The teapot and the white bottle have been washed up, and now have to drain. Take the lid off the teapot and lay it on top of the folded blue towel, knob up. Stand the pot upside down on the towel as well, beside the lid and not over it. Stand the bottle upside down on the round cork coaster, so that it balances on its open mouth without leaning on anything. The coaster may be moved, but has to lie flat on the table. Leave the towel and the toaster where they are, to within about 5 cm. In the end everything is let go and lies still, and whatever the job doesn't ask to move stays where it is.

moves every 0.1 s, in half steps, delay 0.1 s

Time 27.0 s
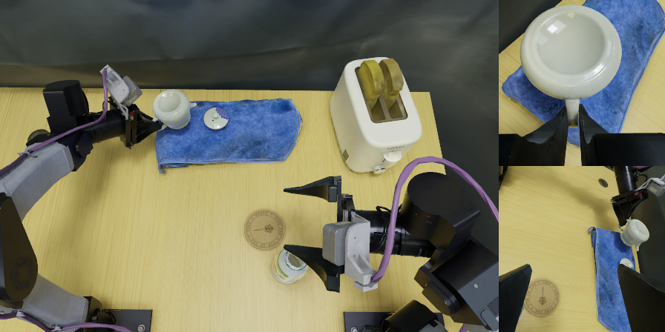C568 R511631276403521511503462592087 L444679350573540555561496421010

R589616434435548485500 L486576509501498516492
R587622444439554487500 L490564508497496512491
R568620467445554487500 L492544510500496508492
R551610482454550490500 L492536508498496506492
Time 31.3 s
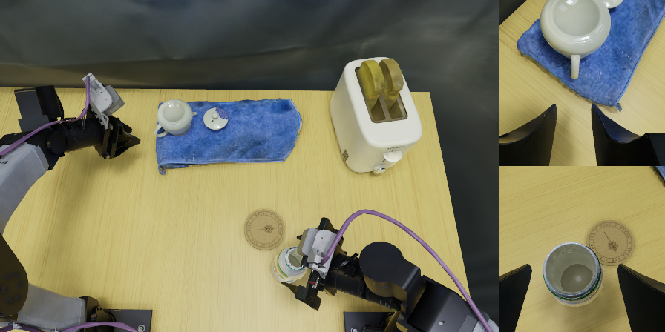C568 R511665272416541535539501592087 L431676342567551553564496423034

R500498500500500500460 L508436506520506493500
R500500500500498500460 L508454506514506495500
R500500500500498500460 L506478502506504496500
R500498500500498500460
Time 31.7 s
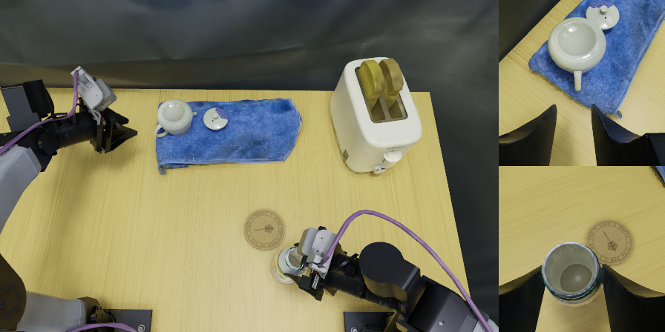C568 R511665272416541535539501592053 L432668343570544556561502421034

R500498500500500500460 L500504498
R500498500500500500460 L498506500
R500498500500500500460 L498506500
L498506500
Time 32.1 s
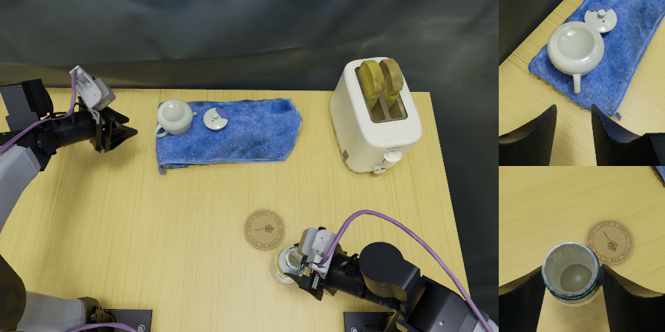C568 R511665272416542535539501592053 L432668343570544556561502421034

L498506500
L498506500
L500506500
L500506500
L500506500
L500506500
L500506500
L500506500
L500506500
L500506500
L500506498
L500504498
L500504498
L500504498
L500504498
L500504498
L500504498
hold
L500504498
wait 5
R500490500
R500484502
R498466502
R496448504
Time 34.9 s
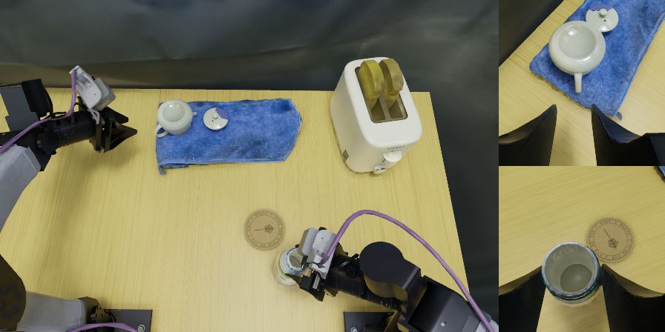C568 R512664272417544534539502592053 L432668343570544556561502421034

R490428510497506514490
R487424513491514520490
R483430519472526533490 L502500498
R479438527458536544490 L502498498
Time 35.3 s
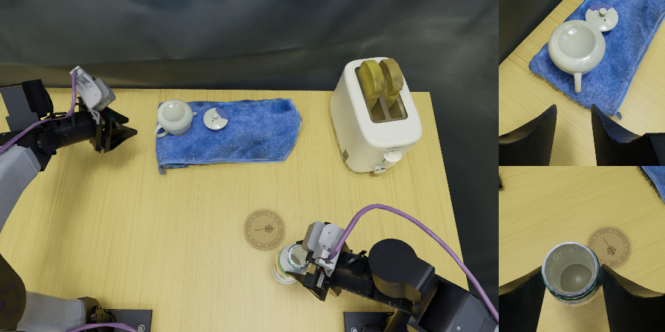C568 R511653273416539537543508590053 L432668343570544556561501421034

R476440535443546557490 L515482487
R474436535433548569490 L525466477500500496500
R476432537426548579490 L544436456504500494500
R480436537420546582490 L563404439508502492500
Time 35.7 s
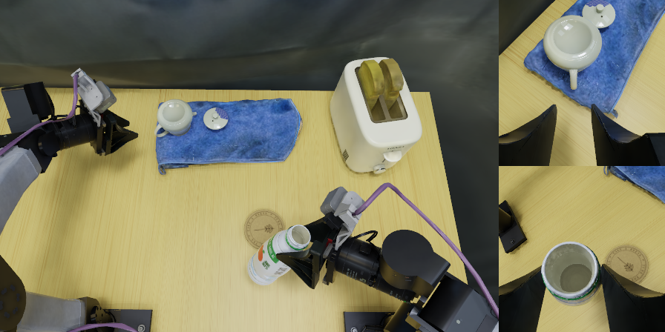C568 R507641281416521550554545572053 L433668340570545555562499421034

R488446538416540584490 L580382416513502489500
R496454540414536586490 L585380402511502484500
R504456540414530588490 L585392388507502482500
R512452543414524592490 L581400384505500480500
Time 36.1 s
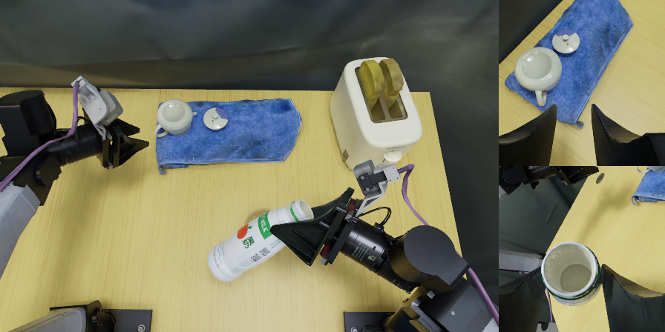C568 R507628289420504560534585540053 L447650325575537555558502419034

R520452543418520592490 L576412373501500476540
R524450539424514591490 L570418369499500474540
R525464531434508577490 L564424369497500470535
R525478529445506564490 L560428369496498466514
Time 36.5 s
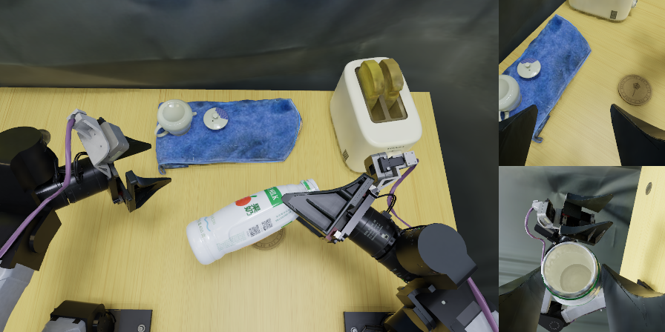C568 R511617295427490567494600508053 L460637303581525552554500416079

R519498523460504542490 L554426374492498458508
R513508519471504527490 L547416382492496450500
R509514514481504515490 L536412404487496443500
R509516512488504509490 L528410421483494441500
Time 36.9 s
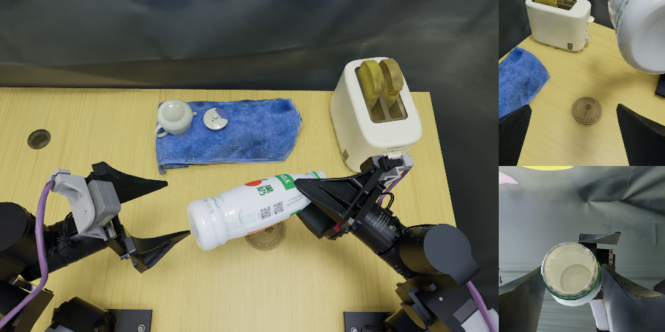C568 R512614297429488569478597493053 L471624280589504546546491412086

R507518512492506506490 L520428453476492449500
R507518512494506504490 L515438471478490457500
R507518512494506504490 L506456494483488471500
R506516510494504502490 L500470506489488479500
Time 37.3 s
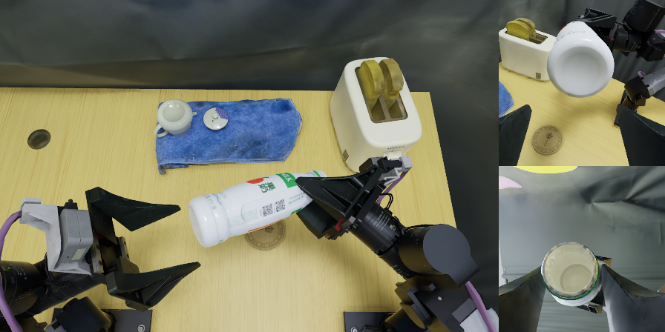C568 R513616298430489570476597491053 L476615272589490544541474412086

R504508506 L496478510493490486500
R502502504 L496482504496494490500
L498486500496496494500
L498488498498498494500
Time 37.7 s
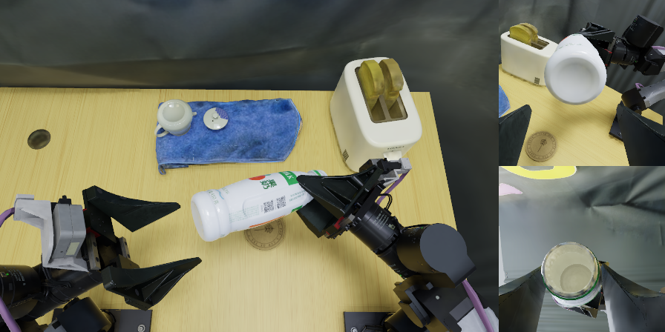C568 R513617299431489571475596490053 L476614274587488548543471415086

L498486498500498494500
L498486498500498494500
L498488498
L496490498
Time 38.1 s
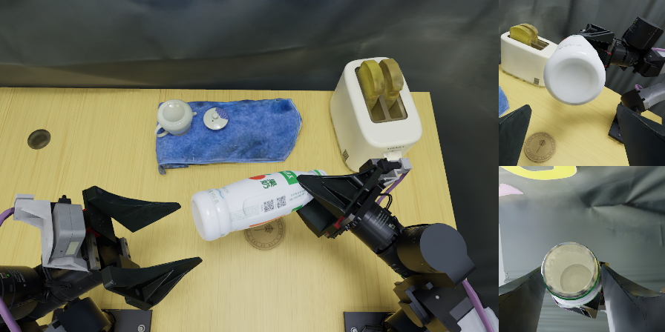C568 R514617299431490571475596490053 L476613274587487548543470415086

L496492498
L496492498
L498494498
L498494498
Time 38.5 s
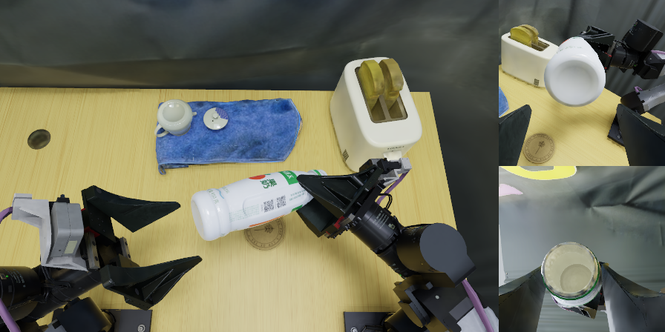C568 R514617299431490571475596490053 L476613274586486549543469415086

L498496498
hold
hold
hold
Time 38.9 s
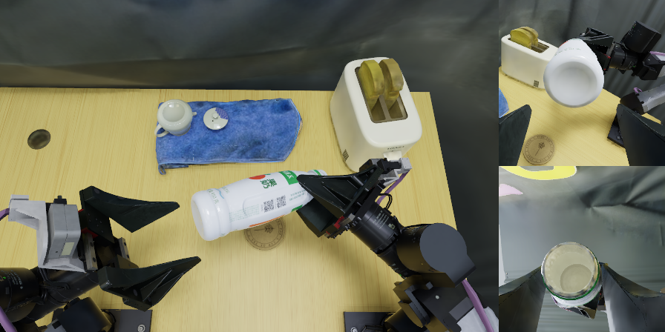C568 R514617299431490571475596490053 L476612274586486549543469415086

hold
L512498505
L524496511502498502500
L547494526
L564494541500494506500
L554490541502494504500
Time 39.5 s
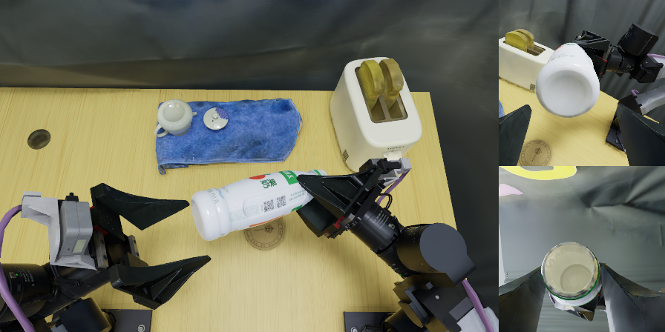C568 R514617299431490571475596490053 L483612276587486547542469415086

L537484530504494502500
L513478517506494498500
L504472506506496496500
L500476504506498498500
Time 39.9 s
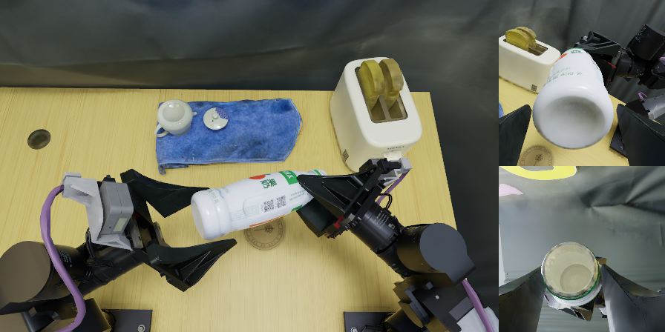C568 R514617299431490571475596490053 L487613279586488549544469416086

L500478502506498498500
L500478502
L500480502
L502486502
